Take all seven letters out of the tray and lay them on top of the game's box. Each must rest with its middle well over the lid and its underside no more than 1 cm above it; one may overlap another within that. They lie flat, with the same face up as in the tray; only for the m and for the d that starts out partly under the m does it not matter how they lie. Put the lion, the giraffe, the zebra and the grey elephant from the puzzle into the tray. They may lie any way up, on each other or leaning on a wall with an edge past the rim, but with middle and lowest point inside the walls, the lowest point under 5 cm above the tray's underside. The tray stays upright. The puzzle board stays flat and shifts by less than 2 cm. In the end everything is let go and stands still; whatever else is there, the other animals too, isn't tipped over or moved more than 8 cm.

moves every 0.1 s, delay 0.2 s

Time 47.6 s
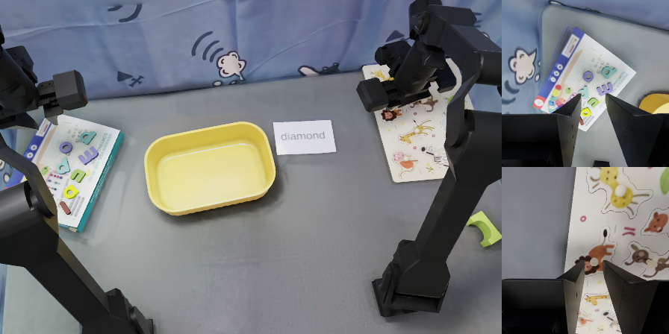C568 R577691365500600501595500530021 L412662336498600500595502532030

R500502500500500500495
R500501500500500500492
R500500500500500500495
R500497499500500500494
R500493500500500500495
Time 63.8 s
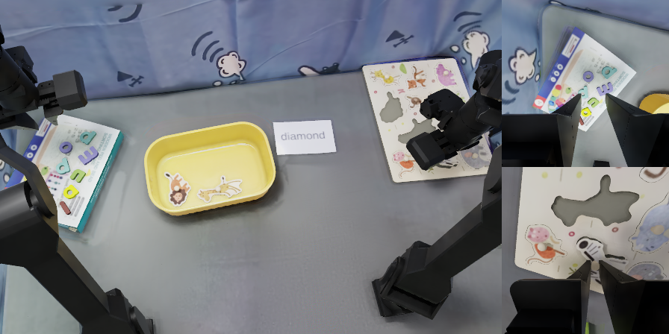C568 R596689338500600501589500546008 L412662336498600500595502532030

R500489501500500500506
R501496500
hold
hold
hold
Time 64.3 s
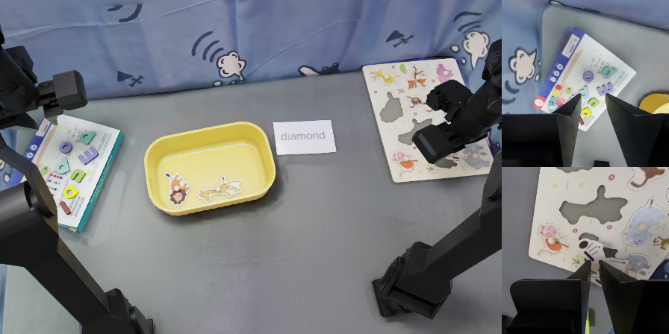C568 R596683338499600500589501545008 L412662336498600500595502532030

hold
R492493500
R486487499500498500500
R468474498500494500500
R455464497500491500500
R446460497501487500500
R443462496500486500500
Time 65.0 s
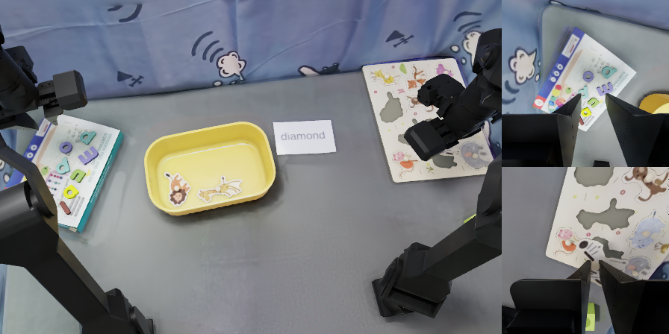C568 R588676337500600500586500550008 L412662336498600500595502532030

R440465496500485500500
R437468495500484500500
R436473494500484500500
R434476495500483500500
R433482495500483500500
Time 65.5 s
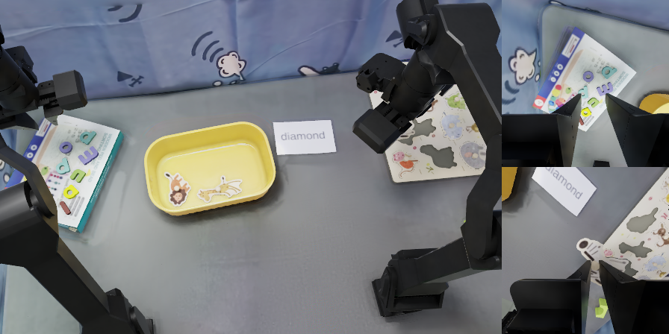C568 R555657335500600500569500573008 L412662336498600500595502532030

R432488495500483501500
R432497496500484500500
R432503496500486500500
R434516496500488500500
R437526497500489500500
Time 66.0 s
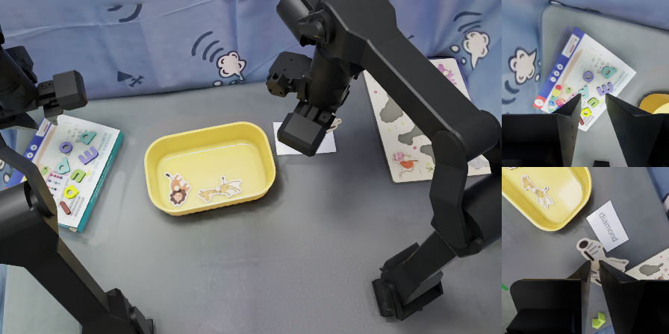C568 R524653333500600500547500588008 L412662336498600500595502532030

R447542498500494500500
R455551499
R469561500
R478564500
R490553500
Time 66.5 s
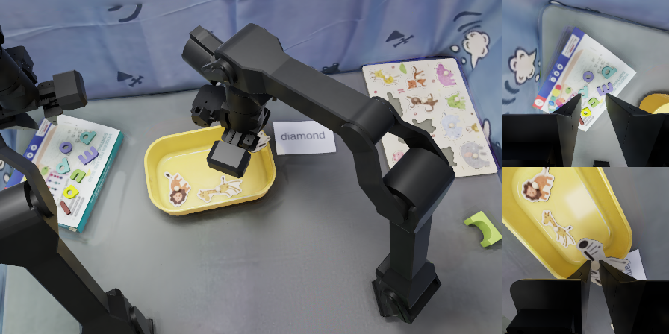C568 R497672331500600500537500593008 L412662336498600500595502532030

R495540500
R498522501
R500512500
R500504501500500500514
R500502500500500500513
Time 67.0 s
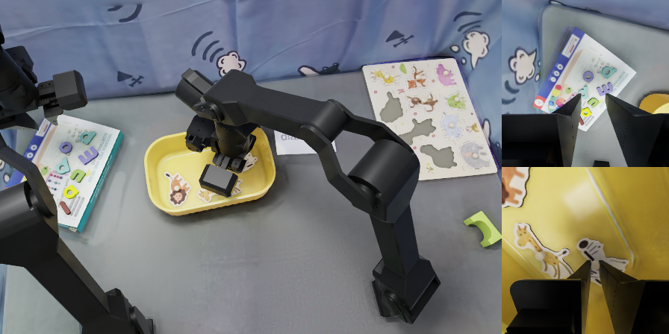C568 R493692331500600500537500593008 L412662336498600500595502532030

R499500500500500500509
hold
hold
hold
hold
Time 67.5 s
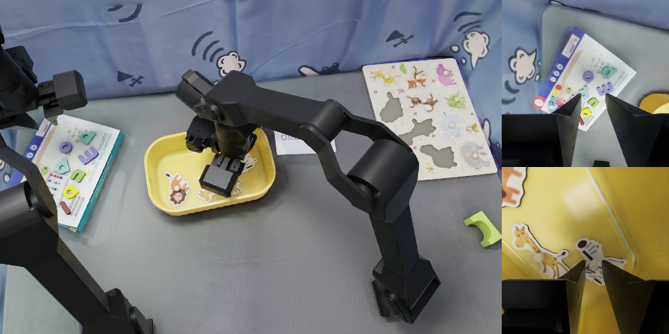C568 R493693331500600500537500593019 L412662336498600500595502532030

R502490500
R504482500
R518465501501499500500
R533456501
R551460502500497499500
R562472502499494498500
R568483503499493497500
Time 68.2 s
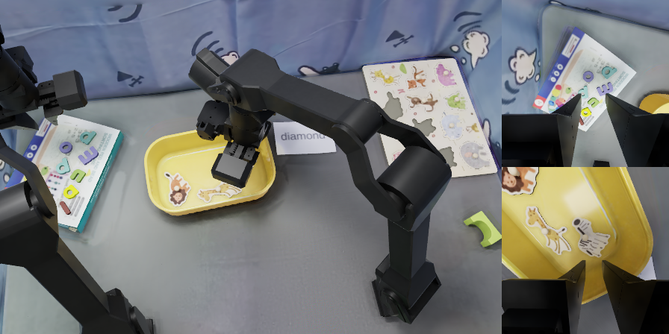C568 R502679331500600500536500593019 L412662336498600500595502532030

R569489504500492497500
R570495503500492496500
R570498503500491496500
R570502504500491496500
R570504504500490496500
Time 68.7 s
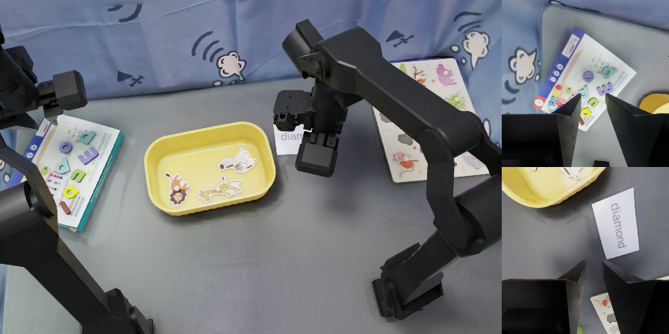C568 R535671333504600499524500597019 L412662336498600500595502532030

R571506503500490495500
R570507504500490495500
R571510503500491496500
R570512503501492496500
R569515503500493497500
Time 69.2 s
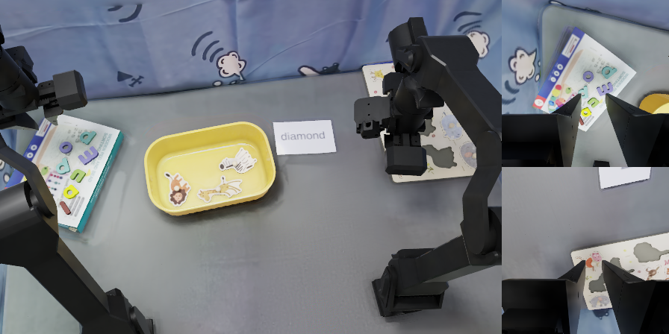C568 R570674334510599499508500600019 L412662336498600500595502532030

R569516504500493497500
R566517504500495497500
R564519503501498498500
R546515503
R530510503
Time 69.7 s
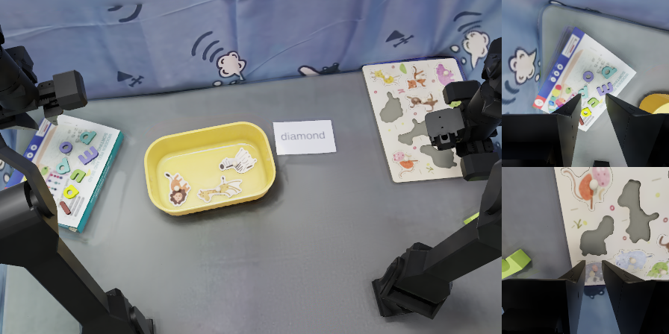C568 R604682336514599500497500600019 L412662336498600500595502532030

R512505502
R504502501
hold
hold
hold
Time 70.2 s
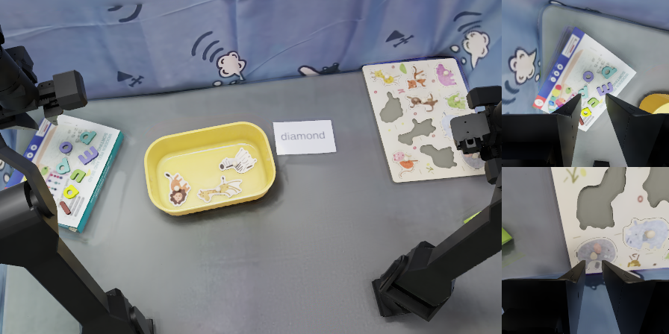C568 R615686336514599501497500600019 L412662336498600500595502532030

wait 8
R502505500
R503512501
R504515501500499500500
R504515501
R502512501
R501508500
R501504500500500500495
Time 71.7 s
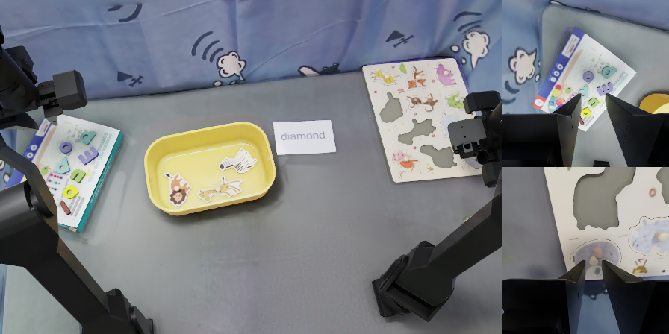C568 R616692337514599501496499600019 L412662336498600500595502532030

R500501500500500500495
R500500500500500500492
hold
R500496500500500499495
R500493500500500500495
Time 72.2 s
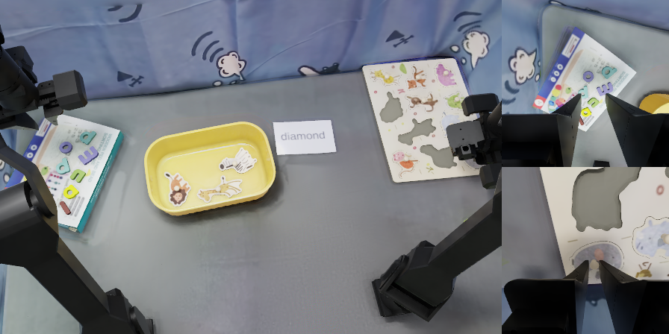C568 R616693337514599501496500600011 L412662336498600500595502532030

R500484500500500500495
R500478500500500500495
R501477500500500499495
R500481500500500500495
R500489501500500500506
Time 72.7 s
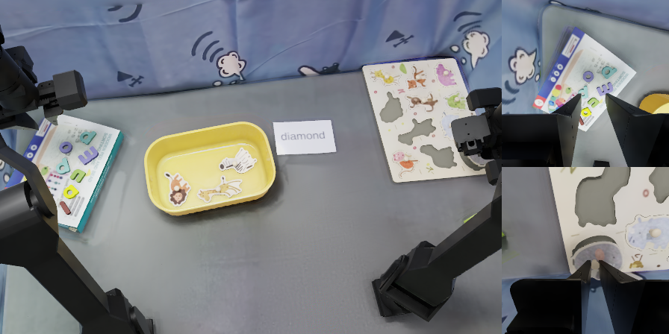C568 R616687337514599501496500600007 L412662336498600500595502532030

R500496500
hold
hold
hold
hold
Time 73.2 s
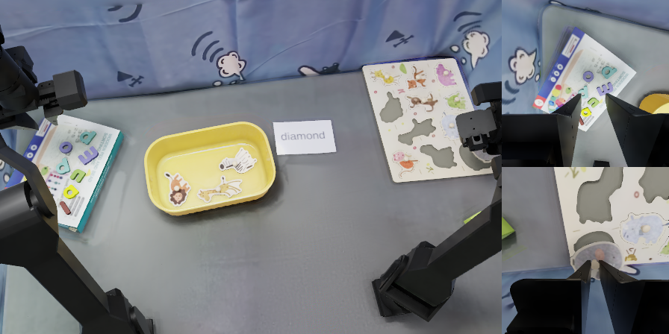C568 R616683337514599501496500600007 L412662336498600500595502532030

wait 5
R489499499
R478497499
R454494496500502501500
R437491495
R427490494500503501500
R426489494
R427489493500503501500
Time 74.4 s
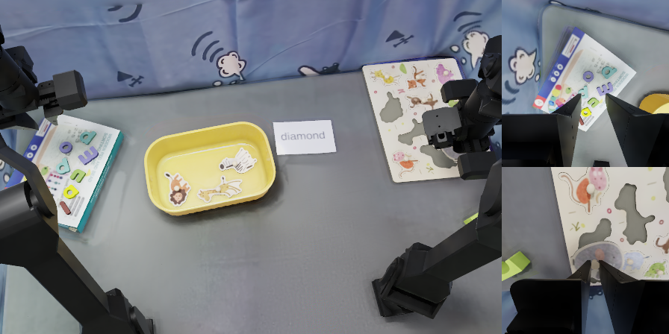C568 R593680335514599500497500600007 L412662336498600500595502532030

R426490493500504501500
R426491493499504501500
R426491494500504501500
R426491495500503501500
R425492494500503500500
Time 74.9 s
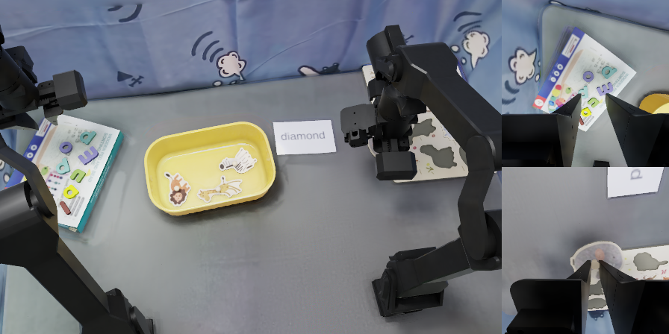C568 R560675333515599500502500600007 L412662336498600500595502532030

R425494494500503500500
R426496494499503501500
R426498495499503501500
R426499494500503501500
R426504494
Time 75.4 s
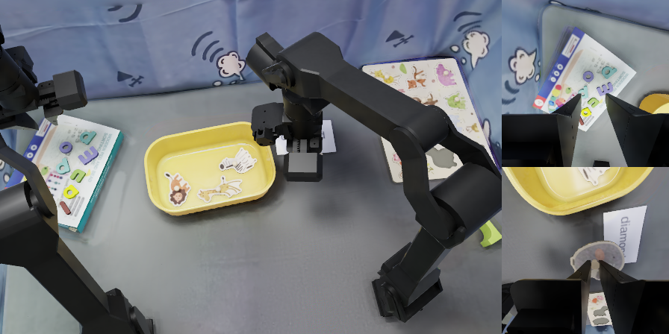C568 R522672331515599500507499600007 L412662336498600500595502532030

R426508495
R430519495
R433527496
R453536498
R470540499
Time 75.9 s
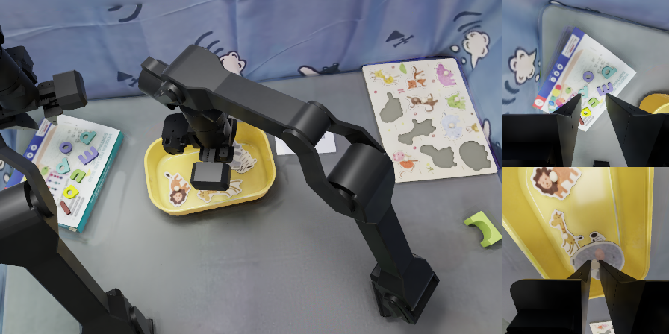C568 R486678328515599500509499600007 L412662336498600500595502532030

R487530501
R495518501
R500506501500500501514
R500503500499500501513
R500500501500500500509
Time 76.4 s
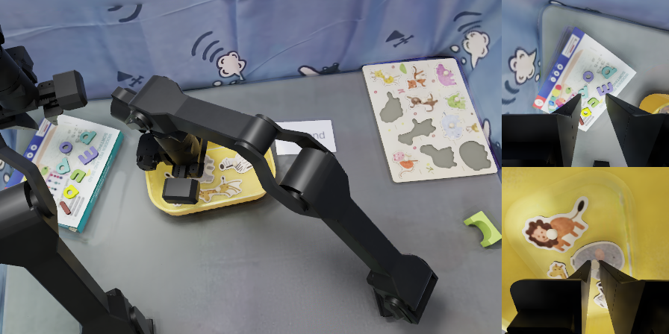C568 R475693327515599500509499600009 L412662336498600500595502532030

hold
hold
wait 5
R501487500
R502475500
R514454499501500507500
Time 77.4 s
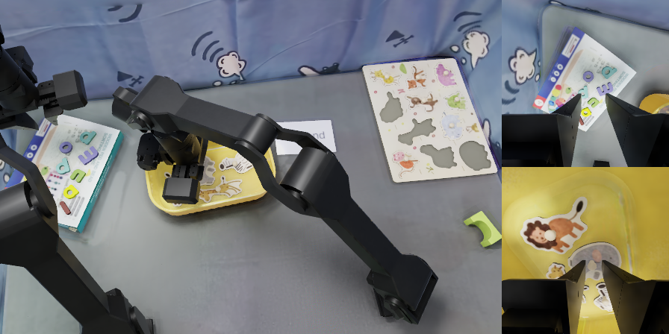C568 R475692327515599499510499600019 L412662336498600500595502532030

R526439498501500513500
R526450498501500512500
R519467498501500509500
R511487497500500503500
R503496499
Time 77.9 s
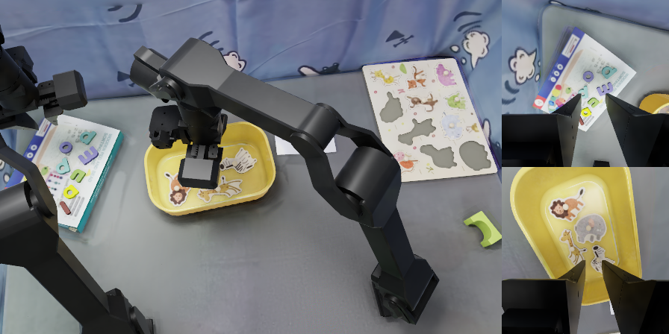C568 R484669327501600501510499599019 L412662336498600500595502532030

hold
hold
hold
hold
hold
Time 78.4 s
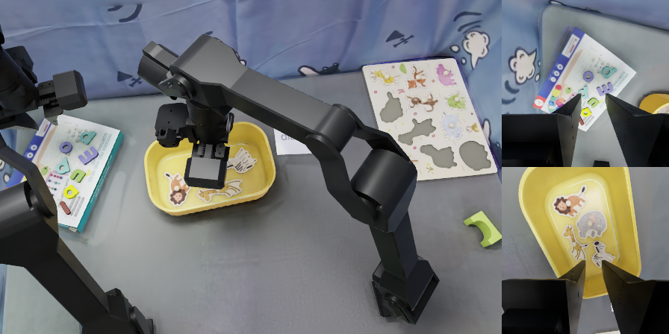C568 R485668326500600500510500599019 L412662336498600500595502532030

hold
hold
hold
hold
hold
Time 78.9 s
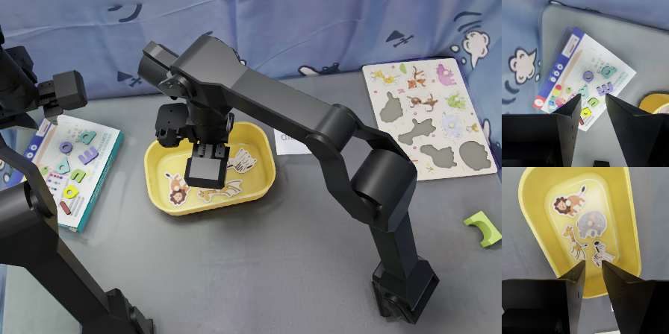C568 R485668326500600500510500599019 L412662336498600500595502532030

hold
hold
hold
hold
hold
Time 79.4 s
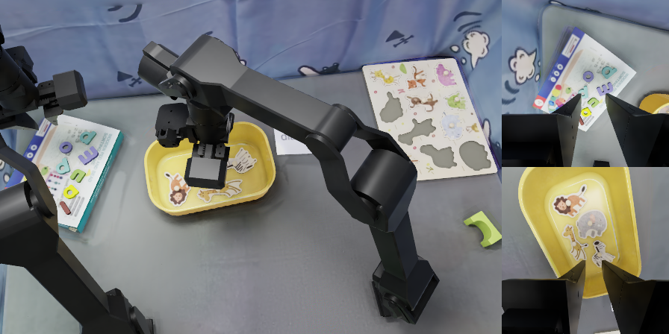C568 R485668326500600500510500599019 L412662336498600500595502532030

done
